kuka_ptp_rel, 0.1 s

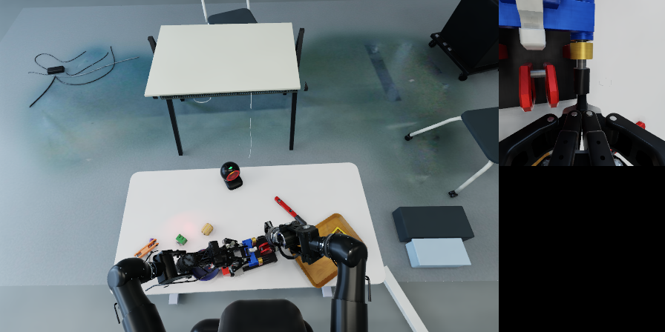R joints 91 -10 -35 77 55 -16 -15, 408 -67 81, 27 27 -93, 90 27 34, 0. L joints -66 28 27 -86 109 20 -6, 337 23 106, 26 -82 -51, -96 -28 -3, 39. Camera 79 -10 1292, 49 1 -87, -1 -100 -2

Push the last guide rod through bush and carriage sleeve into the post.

R: PTP_REL {A1 0.00, A2 0.80, A3 0.39, A4 0.01, A5 0.42, A6 -0.88, A7 0.32}
L: GRIP(33.6)
